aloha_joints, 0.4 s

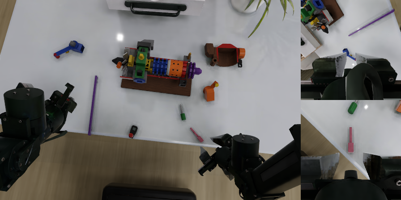R joints 7 126 18 46 -13 147, 250 -174 47, 38 31 -87, 67 -74 2, 43. L joints -2 81 30 -2 0 -59, 322 239 214, 56 -3 -83, -68 55 -48, 21. Camera 207 12 773, 24 2 -97, 7 -100 0
[-0.043, 1.413, 0.528, -0.041, 0.008, -1.033, 0.25, 0.122, 2.193, 0.314, 0.800, -0.232, 2.565, 0.51]

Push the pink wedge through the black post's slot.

[-0.043, 1.413, 0.528, -0.041, 0.008, -1.033, 0.26, 0.142, 2.281, 0.350, 0.858, -0.222, 2.582, 0.42]
